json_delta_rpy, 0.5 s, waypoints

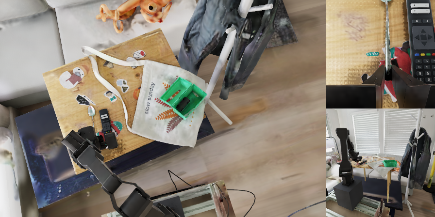R 376 206 22, 47 -1 -88, -1 -100 0, 6. Camera 113 -19 1105, 29 -7 -96, -26 -96 0

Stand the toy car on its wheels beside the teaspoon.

{"arm": {"position": {"x": -0.4, "y": -0.3, "z": -0.8}, "grip": 0.21}}
